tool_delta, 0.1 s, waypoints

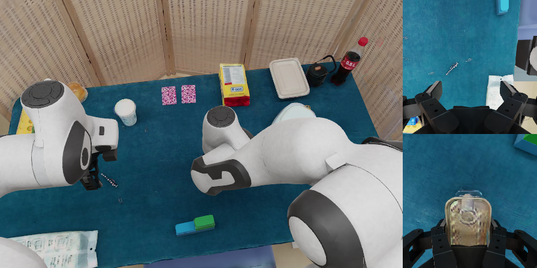R 41 983 392, -1 100 0, -86 -1 -51, 52. L -268 760 300, -1 100 -1, 11 -1 -99, 85. Camera 1072, 0 89 46, 100 1 0

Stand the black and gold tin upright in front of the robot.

R496497524501501500460
